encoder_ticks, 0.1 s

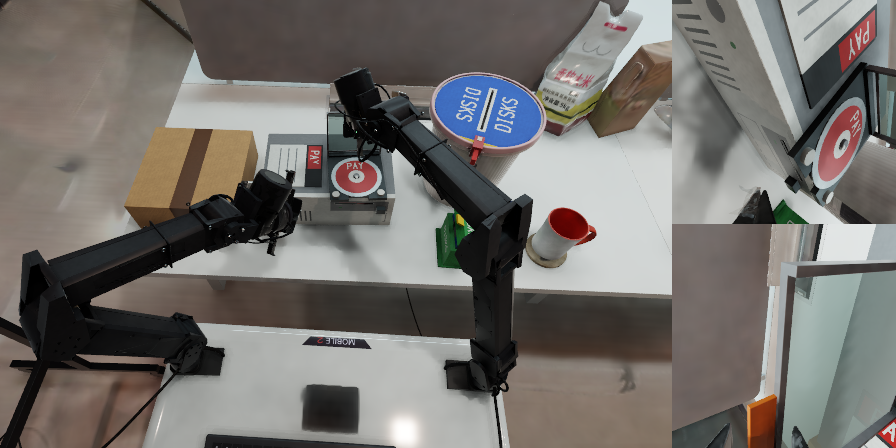R joints 40 114 117 -39 26 109, 481 -15 279, 82 10 -57, -56 -7 -82, 23. L joints -46 69 53 -27 -17 -103, 286 98 179, 67 -28 -69, 64 -27 72, 0. Camera -186 -9 864, 54 3 -84, 6 -100 1
2501,3350,3376,1601,2346,3284,23,1530,2834,2646,1736,1853,874,0

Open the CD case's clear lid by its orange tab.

2522,3273,3239,1664,2367,3293,23,1530,2834,2646,1736,1853,874,0
